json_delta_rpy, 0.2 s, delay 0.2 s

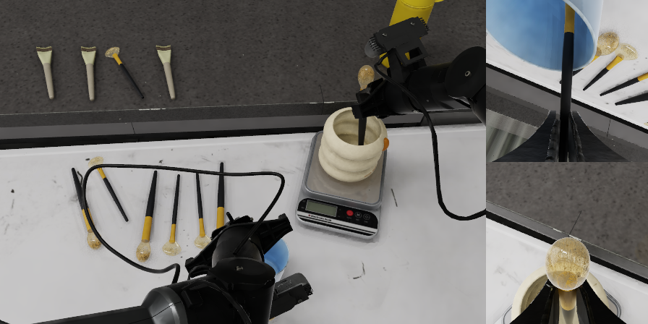R 500 -219 203, 63 32 -71, 45 -89 0, 13. L 319 -9 125, 73 3 -69, -30 91 -28, 6. Camera 8 -8 717, 59 -2 -81, -4 -100 0

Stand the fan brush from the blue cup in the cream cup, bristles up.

{"right": {"position": {"x": -1.7, "y": -1.2, "z": 1.4}, "grip": 0.27}, "left": {"position": {"x": -0.6, "y": 0.6, "z": 18.5}, "rotation": {"roll": 0.1, "pitch": -0.1, "yaw": -0.1}, "grip": 0.00}}
